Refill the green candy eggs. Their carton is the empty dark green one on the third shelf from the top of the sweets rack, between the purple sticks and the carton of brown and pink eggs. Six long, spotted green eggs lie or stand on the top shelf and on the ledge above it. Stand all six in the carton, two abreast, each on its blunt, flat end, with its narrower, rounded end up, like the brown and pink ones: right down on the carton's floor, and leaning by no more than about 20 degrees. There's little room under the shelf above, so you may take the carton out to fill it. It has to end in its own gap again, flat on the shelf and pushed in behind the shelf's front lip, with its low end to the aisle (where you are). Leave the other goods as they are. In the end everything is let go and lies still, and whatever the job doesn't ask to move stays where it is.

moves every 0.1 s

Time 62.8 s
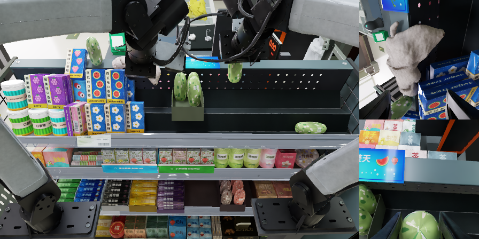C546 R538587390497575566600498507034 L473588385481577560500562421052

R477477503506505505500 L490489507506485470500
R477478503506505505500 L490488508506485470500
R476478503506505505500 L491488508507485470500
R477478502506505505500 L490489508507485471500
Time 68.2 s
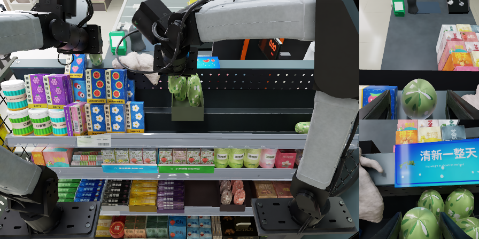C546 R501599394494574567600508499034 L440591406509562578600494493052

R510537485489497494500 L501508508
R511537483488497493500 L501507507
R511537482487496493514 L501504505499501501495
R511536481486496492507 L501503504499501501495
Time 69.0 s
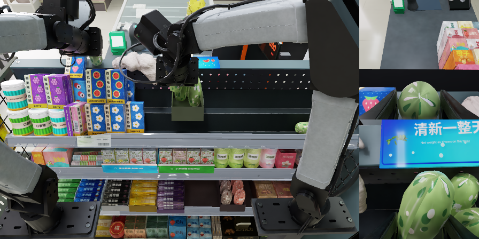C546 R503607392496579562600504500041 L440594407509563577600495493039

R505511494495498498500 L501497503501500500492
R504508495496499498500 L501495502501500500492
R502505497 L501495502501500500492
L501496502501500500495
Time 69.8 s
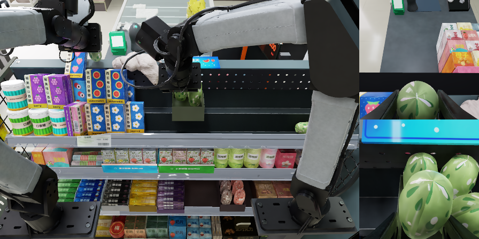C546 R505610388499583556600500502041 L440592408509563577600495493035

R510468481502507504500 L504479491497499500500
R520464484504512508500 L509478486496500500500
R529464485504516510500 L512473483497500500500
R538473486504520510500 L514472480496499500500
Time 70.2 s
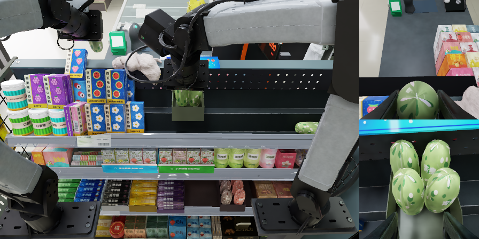C546 R510603381499583555600505494041 L444583407511564576599495490035

R545484485502522508500 L513474477495498500500
R548493488501523507500 L513481475494497500500
R549496491501524507500 L513488474493496500500
R548499494501524508500 L514495473492496500500
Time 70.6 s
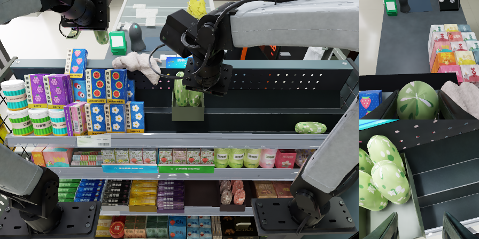C546 R524603376506585553596509474041 L451575403512566574599494489035

R547501495501524509500 L515497473493496500500
R546503495501523510500 L516501474493495501500
R544504494501523510500 L518505475494495501500
R542504494501522510500 L518507476494495501500
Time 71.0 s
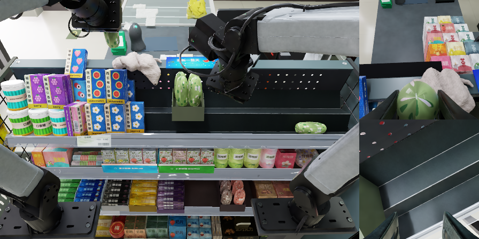C546 R539607374513586549587513453041 L459574396513570570599494488035

R540504496502521510500 L518510478494494501500
R540505496502521510500 L518511479494494501500
R540505496502521510500 L518512481494494501500
R539505497502521510500 L518514481494494502500
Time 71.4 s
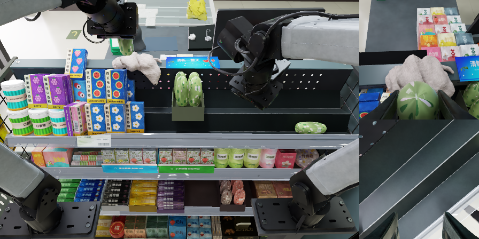C546 R554610371518588544574517435041 L468576391514573567599493488035

R538505497502520510500 L517513481494494502500
R537506497502520510500 L517514481494494502500
R537506497502519509500 L516514481494494502500
R537506498503519509500 L516515481494493502500
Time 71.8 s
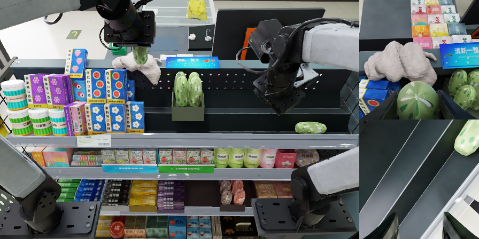C546 R566614369520590538558520421041 L476579386514576564599492488035

R537506498503518509500 L515516481495494503500
R537507499503517508500 L515517481495494503500
R536507501502516508500 L514518481495494503500
R536508502502516507500 L514518482495494503500
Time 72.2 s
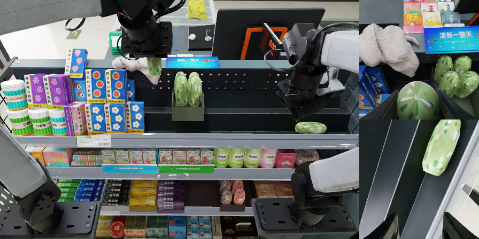C546 R581618366521593531533523409041 L486584380514579559599491489035

R537509503502516507500 L513518482495494503500
R534511503501514506500 L511517483496494504500
R529509504502512506500 L508515485496495504500
R523507505502509504500 L505513488497495504500
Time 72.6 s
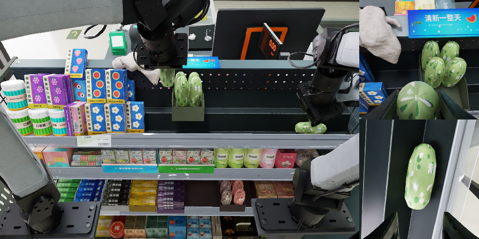C546 R591622365521594526516523404041 L493588376513582556599491490035

R514502506503505503500 L498509492498495504500
R512501507503504502500 L497508492499495504500
R513499507503504501500 L496507492499496504500
R514499507503505501500 L498508492499496505500
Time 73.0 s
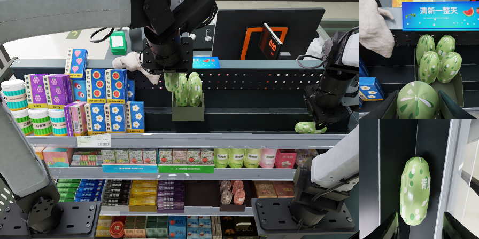C546 R595624365519595523509522403041 L496589374513583554599490491035

R513497507504505500500 L497508493499497505500
R512495509504504500500 L496507494499497505500
R512494509504504500500 L495507494499497505500
R512495509504504500500 L495507494499497505500
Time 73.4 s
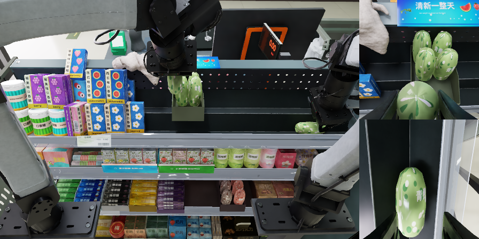C546 R598626364518596521503521402041 L498591372513584553599490492035

R513494510504504499500 L496507494499497505500
R510492510505502499500 L494506494499497505500
R508491510505501498500 L492504495500497505500
R505490510505500498500 L490504496500497505500
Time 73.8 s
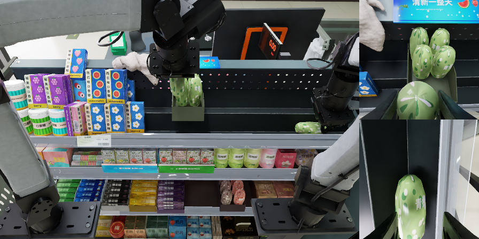C546 R600627364517596521500521402041 L499592372513584553599490492035

R505490510504500498500 L490504497500497505500
R505491509504500498500 L490503497500497505500
R505491509504500498500 L490504497500497505500
R504493507504500499500 L491503497500498505500
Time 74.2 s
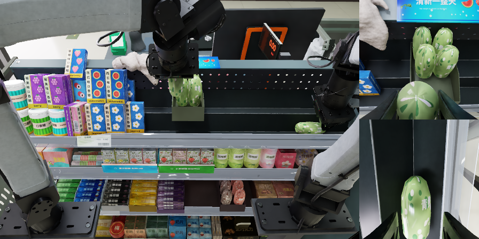C546 R600626365518596523501523403041 L498592371511584553599491494035

R503495504 L494503498500499504500
R501496503 L496503499
R500497502 L498502499
R500497502 L499502499
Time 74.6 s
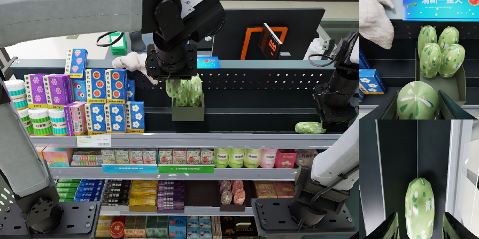C546 R601625366518595524500524403041 L497592371508584553600494494035

R500498501
R500498500
hold
hold
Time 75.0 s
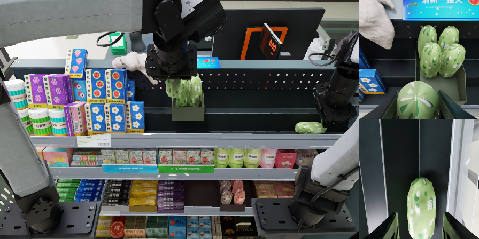C546 R601625366518595525501525403041 L497592371508584553600494494035

hold
hold
R501503501500501498500 L505503503
R503506503501501497500 L511504507
R504510504501501497500 L516506511501500499500
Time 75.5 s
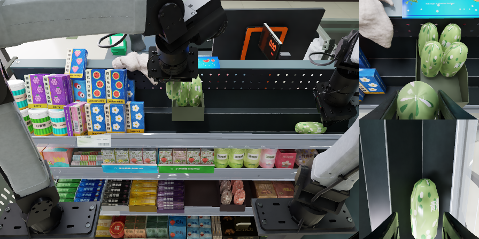C546 R602624368519594527501527404041 L497594371506585552600496495035

R504515502500502498500 L521504515502500497500
R502520499498502499500 L519503516503500495500
R501524497496502499500 L517504517504500494500
R500525496496502499500 L512509514503500494500
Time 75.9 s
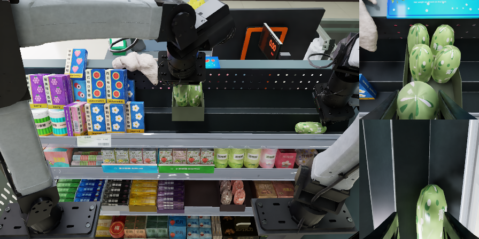C546 R603627369521594529501529404041 L502598374507584553600495495035

R500525496496502499500 L508514511502500496500
R499523496497502500500 L502520507
R499522496497502500500 L501520504
R498521495497501500500 L500518503
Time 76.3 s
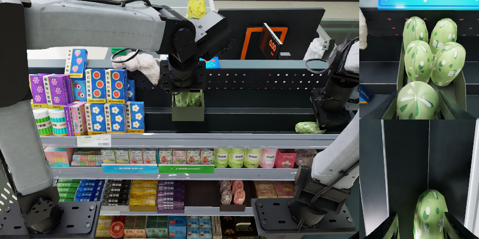C546 R603631370521594528501528404041 L502605374507584553600495495035

R498520495496502500500 L501514502501500498500
R497520494496501501500 L500510501500501499500
R496521494496501501500 L500506500
R495521494496501502495 L501502501500501499514
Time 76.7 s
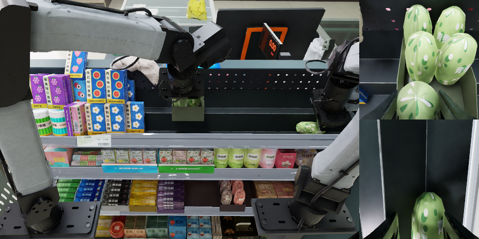C546 R604632369523594527501527404040 L501609374507584553600495495037

R494520495496501502495 L502500502500501499506
R494518496497501503492 L502498502
R493514499499500503492 L502498502
R494511500500500503492 L502498502
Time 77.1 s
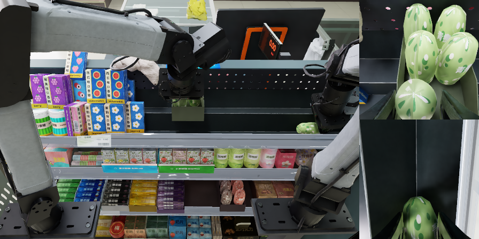C546 R604634368523595523500524403032 L501609374507584553600495495042

R494510501501500502492 L502498502
R494510501501500502495 L502498502
R494509501501500502495 L502498502
R492501495498500503506 L499495497
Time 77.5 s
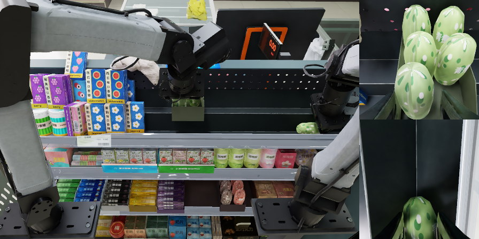C546 R604634368523594523500524403031 L502609374507584553600495494042

R490492488496500504500 L497491492499499500500
R490481489498499503500 L498486489
R491470492500498501500 L500480487500500499500
R487463495504493496500 L500475487
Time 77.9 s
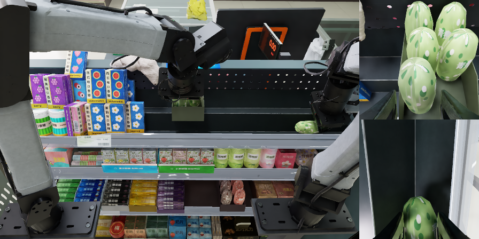C546 R601630367521594526502526403031 L501608373506585552600497494042

R481462498507488492500 L499473487502501497500
R473467495506484490500 L492473488503502497500
R472473490505483488500 L488473488504503497500
R471481486503483487500 L483476488504504497500
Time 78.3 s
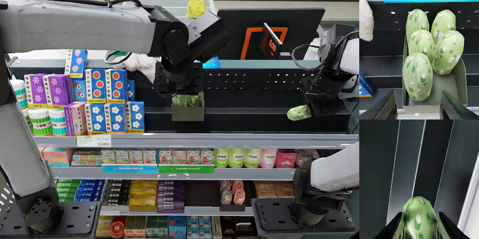C546 R593619370522589541518538409031 L501602370510584554599494492042

R472484485502483485500 L479481486504506499500
R473484488503483484500 L478484487504507500500
R474486489504484483500 L480484488505508500500
R476486490505485483500 L482483490505509499500
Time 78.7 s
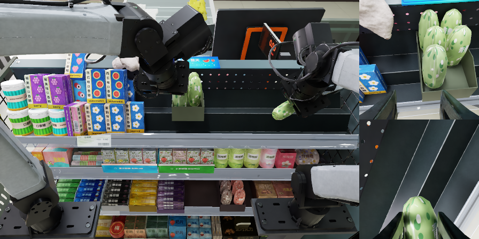C546 R578612370519581555546542422031 L493597366514582556599494485042

R477486491506486483500 L483484490505509499500
R478485492508487483500 L483484491505509498500
R479485493509488483500 L482485492505509498500
R479484495510489483500 L481486492505509498500
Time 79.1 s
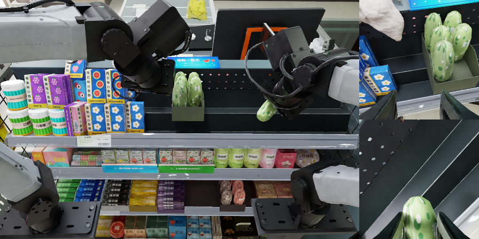C546 R565608370515574566568541439031 L486592363520578559597494476042

R480483497510489483500 L482487492504509498500
R480482499511489483500 L482488492504509498500
R480480501513489484500 L483488492504509498500
R478479503514489484500 L483489492504509498500
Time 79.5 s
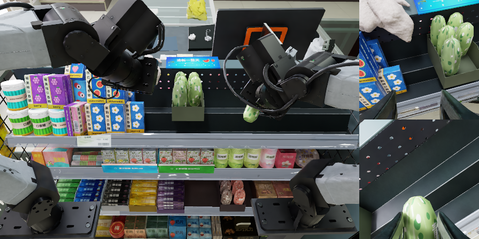C546 R555604369510567573581538455031 L480589362524576560595494470042

R476477505515488484500 L483489492504510498500
R475477506515487484500 L483490492504510498500
R474475507515486484500 L483490492504510498500
R472474508516486485500 L483490492504511498500
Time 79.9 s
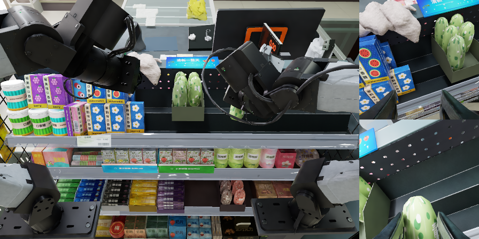C546 R543601369502558581592531476031 L473586360530573562593494463042

R470473509516485485500 L483491492504511499500
R471474509516486486500 L485493492503511499500
R475475509515488488500 L489495491502511499500
R479477508513490489500 L492497491501510500500
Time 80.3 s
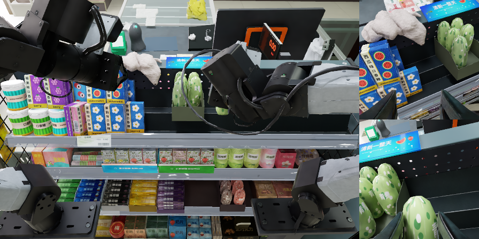C546 R531596371491548587598521499031 L465582359536569563589494456042

R489481507510495492500 L497500492500508500500
R492484506509496493500 L498501493500507500500
R493484505508497494500 L497502494500506500500
R493485504508497494500 L496501494500505499500
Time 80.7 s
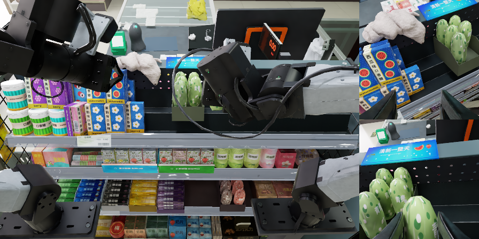C546 R526593372486544589598516508031 L463582358538568562587496452042

R494487504507497494500 L497499494500505499500
R495487504507498495500 L498499494500505499500
R496488504506498495500 L498500495500505499500
R495489504506498495500 L498500495500504499500
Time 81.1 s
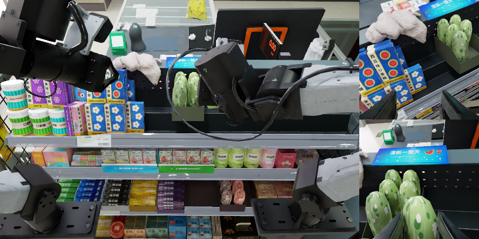C546 R523592373483542589598512514031 L461581358539568562587496450042

R496490504505499496500 L499500495500504498500
R498491503505500497500 L501501495500504499500
R501491503504501498500 L501501496500503499500
R503491502504502499500 L502501496500503499500
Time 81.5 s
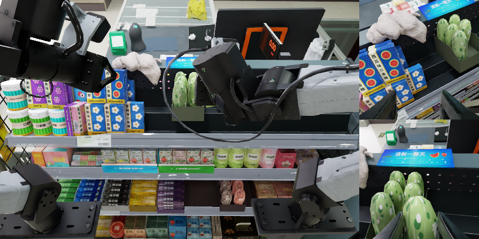C546 R521591373481540590598509516031 L461581357540567562586497449042

R504492502503502499500 L502501497
R504493502503502499500 L502501497
R504493502503502499500 L502501497
R503494502502502500500 L502501498
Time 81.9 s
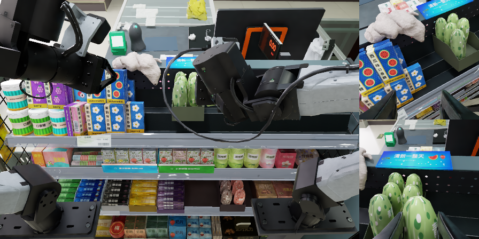C546 R522590373482540590598508516031 L461581357541568561585496447042

R503495501
R501496501
R501496501
R500497500
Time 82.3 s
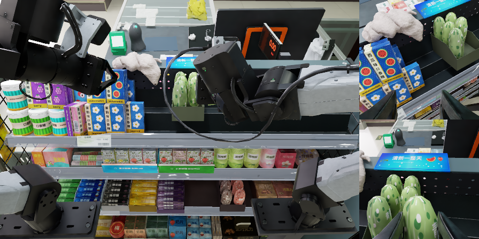C546 R522590373483539591599507515031 L461581356542568561584496447042

R500497500
R500498500
hold
hold
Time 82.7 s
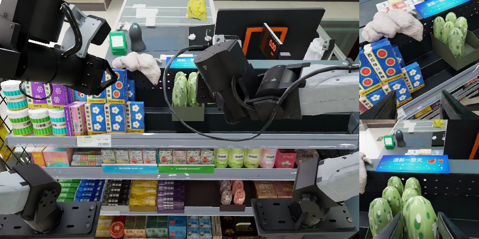C546 R522589374483538591599508515031 L461581356542568561584496447042

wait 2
R498497503503501502500
R495493506507503504500
R493492508510503505500
R492496508511503504500
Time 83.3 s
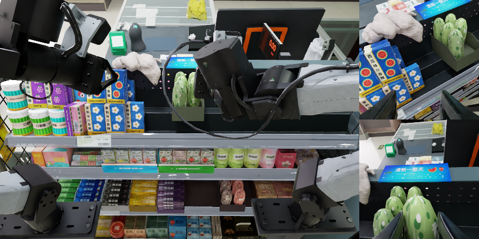C546 R521586375484533593598511513031 L461581357542567561584496447042

R492502506511503502500
R492504505511503502500
R492504505511503502500
R493502506511503503500
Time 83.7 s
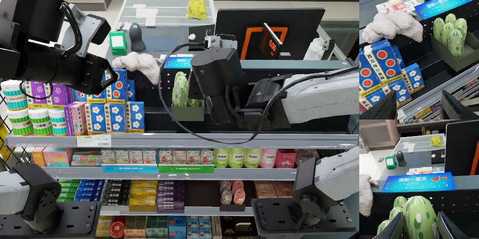C546 R519586377486523596599512511031 L461581357542567561584496447042

R493502505511503503500
R493502505511503503500
R494503504510502503500
R495504503510502502500
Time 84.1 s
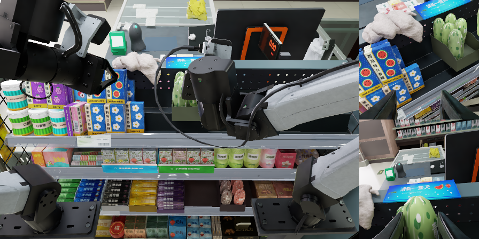C546 R517586379489512599599514509031 L461581357542567561584496447042

R496504502509502502500
R496505502508501501500
R496506501506501500500
R497507500505500500500
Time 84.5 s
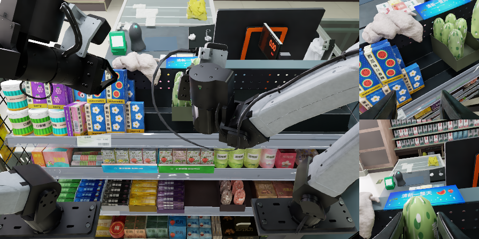C546 R515586381492504600599515507031 L461581357542567561584496447042

R498510499503499498500
R498513498501499497500
R499512498500498497500
R499512497499498497500
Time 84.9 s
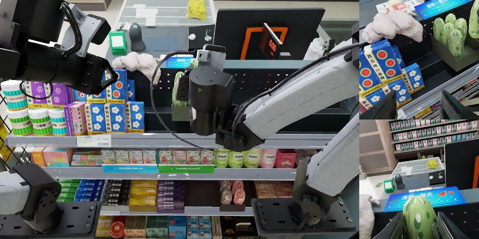C546 R515587381493502600599515506031 L461581357542567561584496447042

R499511497499498497500
R500511497499498496500
R500511497499498496500
R499511497499498497500
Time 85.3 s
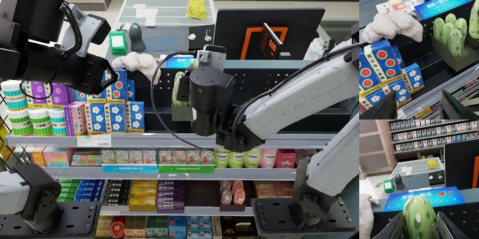C546 R515587381493502600599514506031 L461581357542567561584496447042

R499510497499498497500
R498507498
R499503499
hold
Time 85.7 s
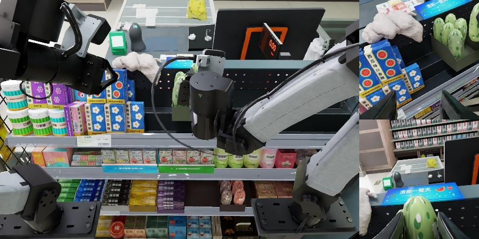C546 R515589380493503600599512507031 L461581357542567561584496447042

hold
R498502500500499501500
R498504501501499502500
R499507501
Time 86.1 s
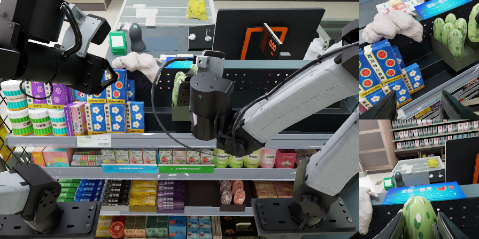C546 R515590380492503600599512508031 L461581357542567561584496447042

R499508501
R500507501
R500507501
R501509500
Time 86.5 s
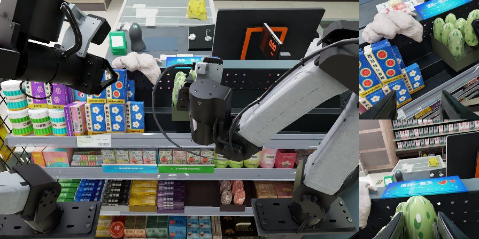C546 R514594380491503600599512508031 L461581357542567561584496447042

R501509500
R501509499
R500509499
R500508498
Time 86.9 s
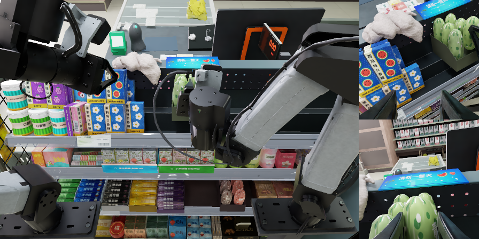C546 R514598380491503600599512509031 L461581357542567561584496447041

R500508498
R501507498
R501507498
R502506498500502501500
